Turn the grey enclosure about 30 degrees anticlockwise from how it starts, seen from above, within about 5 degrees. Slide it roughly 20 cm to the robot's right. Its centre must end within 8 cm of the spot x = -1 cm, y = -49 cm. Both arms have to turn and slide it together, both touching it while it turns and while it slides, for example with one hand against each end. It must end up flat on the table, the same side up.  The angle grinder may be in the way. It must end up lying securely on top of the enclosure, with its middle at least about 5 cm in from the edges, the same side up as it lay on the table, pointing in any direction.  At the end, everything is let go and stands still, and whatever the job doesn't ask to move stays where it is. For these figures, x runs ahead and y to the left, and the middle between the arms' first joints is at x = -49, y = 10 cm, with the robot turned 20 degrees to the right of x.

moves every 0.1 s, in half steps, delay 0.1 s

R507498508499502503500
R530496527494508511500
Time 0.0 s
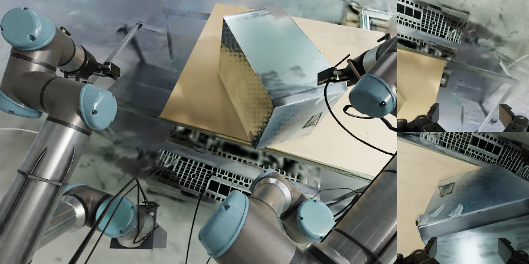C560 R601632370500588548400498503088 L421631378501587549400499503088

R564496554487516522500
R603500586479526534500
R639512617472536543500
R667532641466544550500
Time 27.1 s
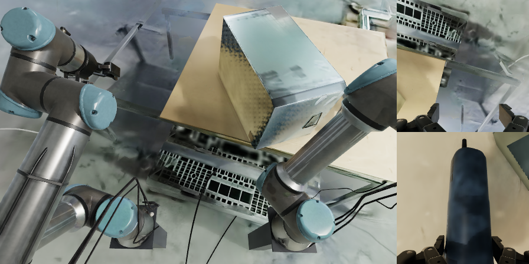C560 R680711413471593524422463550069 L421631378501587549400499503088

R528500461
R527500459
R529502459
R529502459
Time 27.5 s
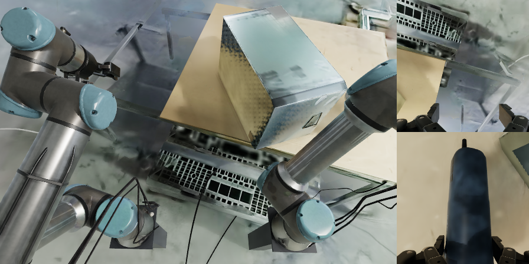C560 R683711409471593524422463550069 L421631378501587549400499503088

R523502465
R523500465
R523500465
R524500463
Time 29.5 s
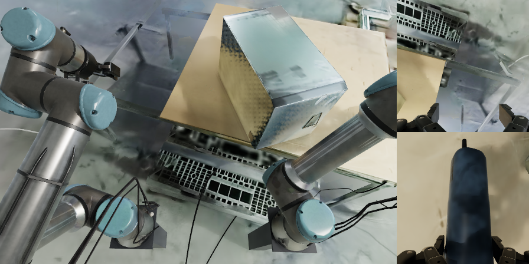C560 R698711386470592523422462550069 L421631378501587549400499503088

R512520482
R510522483
R509524486
R508522488
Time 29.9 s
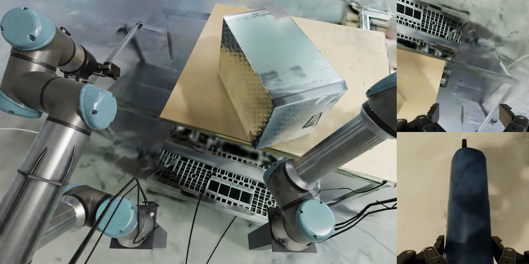C560 R700713384470593524422462550069 L421631378501587549400499503088

R506520489
R506518489
R505518491
R505516491
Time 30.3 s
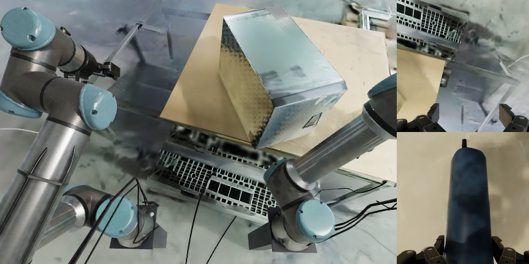C560 R701714383470593524422462550069 L421631378501587549400499503088

R505516491
R504514494
R502512495
R501512497
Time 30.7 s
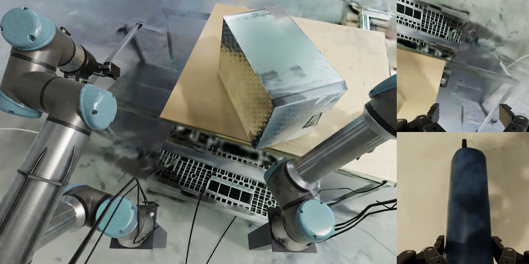C560 R701716382470593524422462550069 L421631378501587549400499503088

R501512497
R499514498
R499514498
R499514498
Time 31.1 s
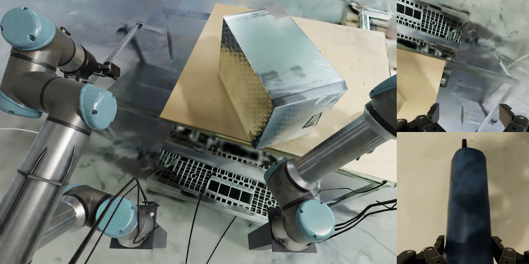C560 R702717382470593524422462550069 L421631378501587549400499503088

R499514498
R499514498
R500514500
R500514500
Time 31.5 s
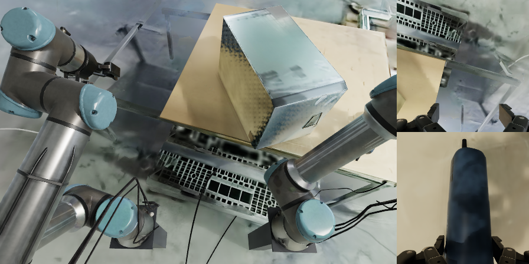C560 R701718382470593524422462550069 L421631378501587549400499503088

R500512500
R500510500
R499508498
R499508498
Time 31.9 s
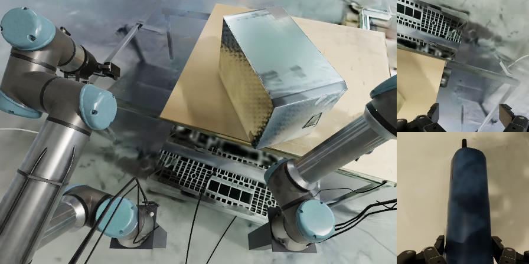C560 R702719382470593524422462550069 L421631378501587549400499503088

R499506498
R499504498
hold
hold
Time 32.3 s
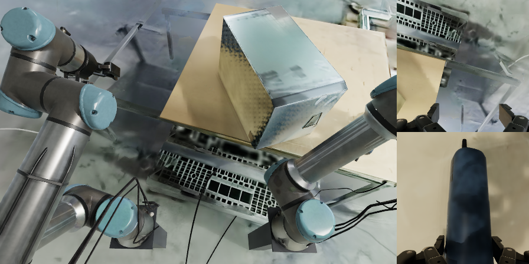C560 R701720382470592523422462550069 L421631378501587549400499503088

hold
R500500500498500501518
R500500500498500501518
R500500500498500501518
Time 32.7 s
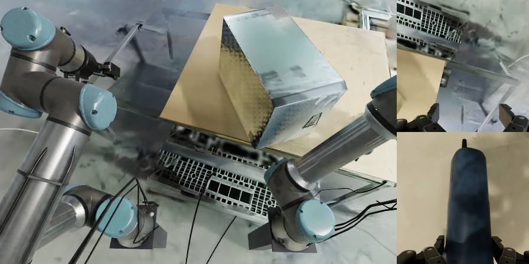C560 R701720382470592523422462550069 L421631378501587549400499503088

R500500500498500501518
R501500502500500500518
R498502501500500500505
hold
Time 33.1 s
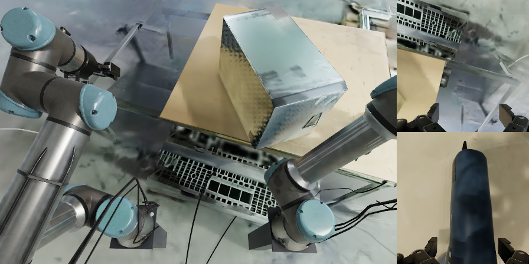C560 R702719381470593523422462550087 L421631378501587549400499503088

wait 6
R504486499
R509476494
R512464491
R514464492
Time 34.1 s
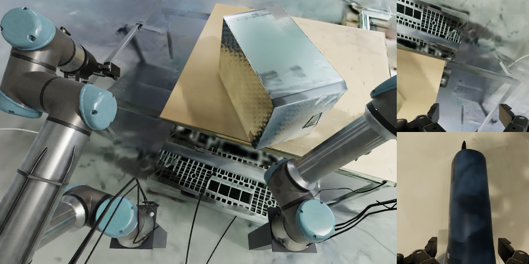C560 R701719382470592523422462550087 L421631378501587549400499503088

R515460490
R515458490
R516454487
R518452486
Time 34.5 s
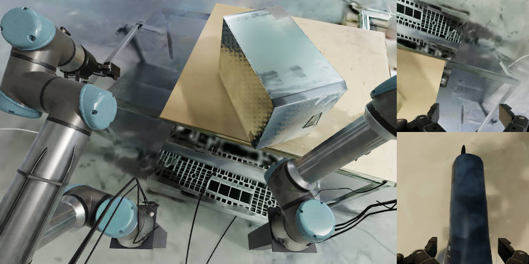C560 R703715381470592523422462550087 L421631378501587549400499503088

R518452486
R518452486
R518452486
R518452486
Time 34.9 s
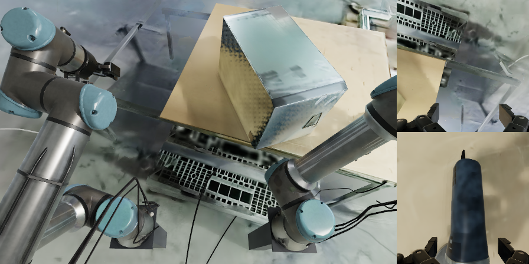C560 R705709379470592523422462550087 L421631378501587549400499503088

R518452486
R518450486
R518450486
R516452487
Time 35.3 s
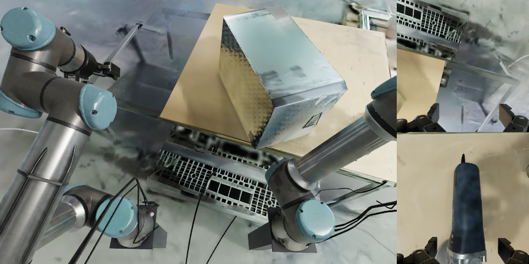C560 R706704378470592523422462550087 L421631378501587549400499503088

R513462489
R510474492
R506484493
R505490496
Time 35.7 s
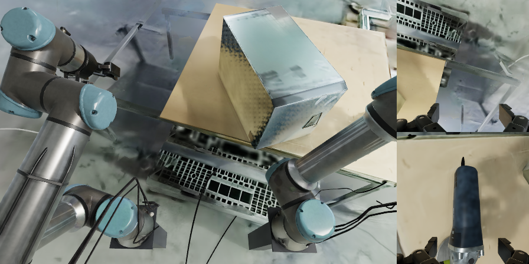C560 R708700377470592523422462550087 L421631378501587549400499503088

R505494496
R503494497
R504496499
R502496499
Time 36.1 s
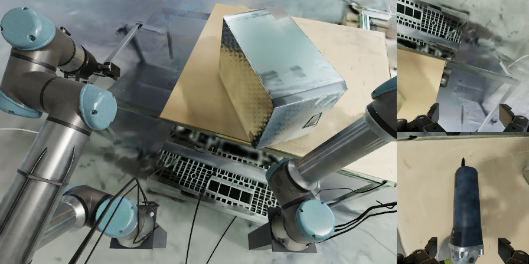C560 R708699377470592523422462550087 L421631378501587549400499503088

hold
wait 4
R494496507
R475476525499500498500
R445446552499502496500
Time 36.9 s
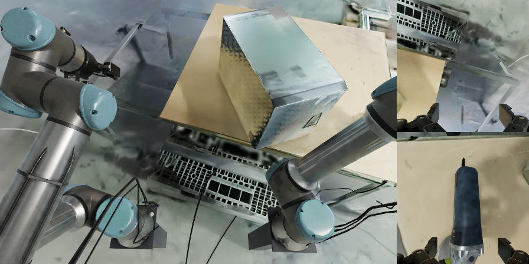C560 R708698377470593523422462550087 L421631378501587549400499503088

R404410585499504492500
R359372611500506489500
R309338633502508488500
R339366609503508490500
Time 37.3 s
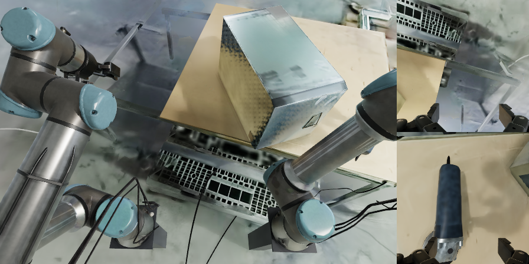C560 R699689385473594523422465552087 L421631378501587549400499503088

R301346613505508490500
R348388579504506494500
R299360585506508493500
R342394562505506496500
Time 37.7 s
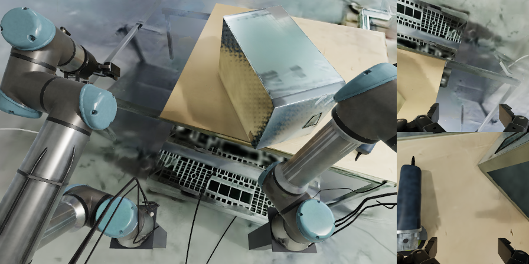C560 R678671399478594525422468554087 L421631378501587549400499503088

R281360565509508494500
R327392547507506495500
R265358543511508496500
R315392528507506497500
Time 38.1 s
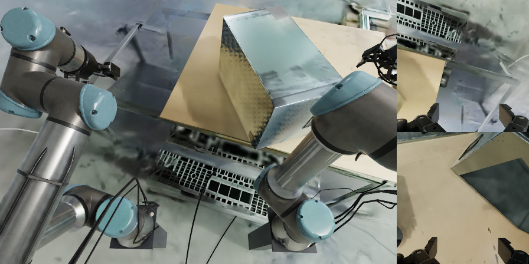C560 R658658406481594528423468555087 L421631378501587549400499503088

R253362518513508499500
R307394507511506500500
R249366489514508503500
R305398486512506502500
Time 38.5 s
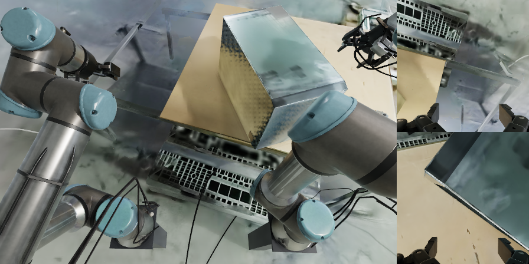C560 R630641409483593533424466556087 L421631378501587549400499503088

R253374462515506505500
R310406465512504504500
R263386434516506509500
R319414444514504508500
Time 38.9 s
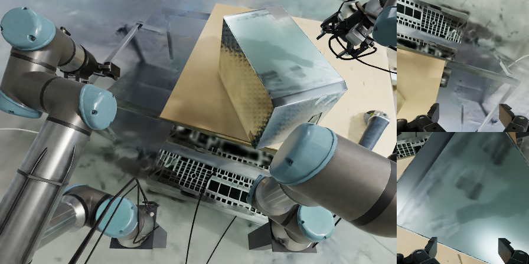C560 R604627406483591539426462556087 L421631378501587549400499503088

R281396412515504511500
R260388382517504515500
R303410397514504514500
R294406370515504516500
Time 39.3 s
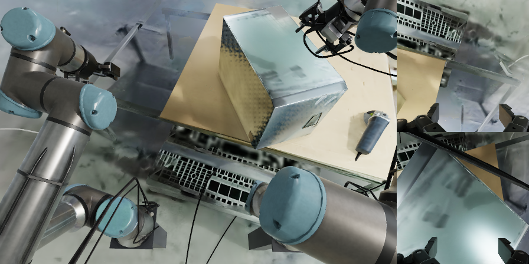C560 R578614397481587545429456555087 L421631378501587549400499503088

R302410357516502518500
R348432381512502515500
R353436373511500517500
R372444376511500517500
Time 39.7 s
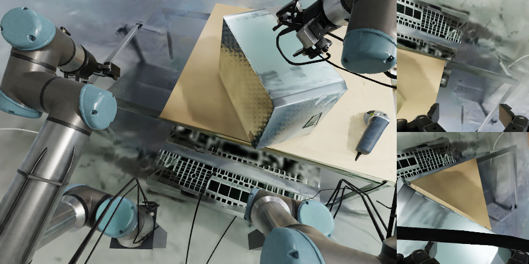C560 R557604384477583550432449553087 L421631378501587549400499503088

R387452383508500516500
R413462403507500512500
R441476433504500509500
R467488459502500506500
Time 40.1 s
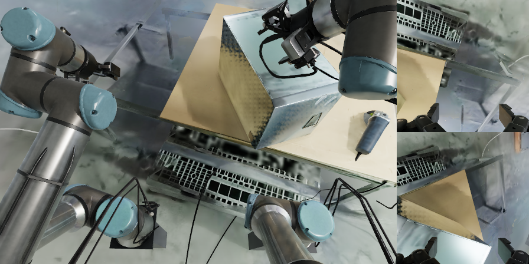C560 R542597368471579554436442551087 L421631378501587549400499503088

R483496479
R492500490
R494502496
R497502499
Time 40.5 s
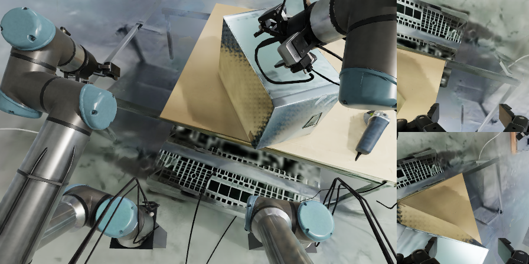C560 R539596365470578555437440550087 L421631378501587549400499503088

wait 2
R501506502498500501500
R504520509492504501500
R507542517483512500500
R512570525471520498500
